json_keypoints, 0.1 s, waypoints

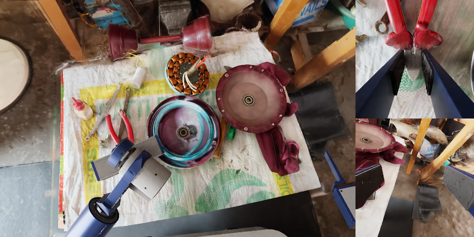R 389 -402 113, 93 -1 -37, 11 -95 30, 86. L 433 160 18, 14 4 -99, 32 -95 0, 23. Camera 302 83 734, 32 -8 -94, -9 -99 5
{"right": {"points": [277.4, -400.8, 157.8, 382.9, -352.0, 97.1, 394.6, -452.3, 129.2]}, "left": {"points": [416.6, 155.1, 137.1, 439.8, 139.8, 18.4, 425.8, 180.9, 18.3]}}

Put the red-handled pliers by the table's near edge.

{"right": {"points": [278.3, -400.7, 159.9, 383.9, -351.9, 99.2, 395.6, -452.2, 131.4]}, "left": {"points": [365.8, 141.8, 179.2, 385.5, 137.6, 60.5, 379.2, 156.6, 60.5]}}
